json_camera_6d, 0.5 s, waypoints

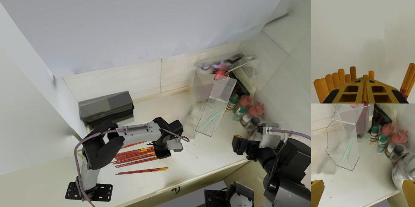R 350 128 636, 5 -39 92, 100 6 -2, 94. L 32 253 864, 7 66 75, 22 72 -66, 0. Camera 875, 0 -56 -83
{"right": {"position": [0.350, 0.128, 0.636], "rotation": [0.048, -0.920, -0.390, 0.998, 0.062, -0.024], "gripper": 0.094}, "left": {"position": [0.032, 0.253, 0.864], "rotation": [0.974, -0.206, 0.095, 0.217, 0.720, -0.660], "gripper": 0.000}}

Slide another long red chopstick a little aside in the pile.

{"right": {"position": [0.350, 0.128, 0.636], "rotation": [0.048, -0.920, -0.389, 0.998, 0.062, -0.024], "gripper": 0.094}, "left": {"position": [0.030, 0.281, 0.862], "rotation": [0.973, -0.195, 0.127, 0.223, 0.624, -0.749], "gripper": 0.000}}
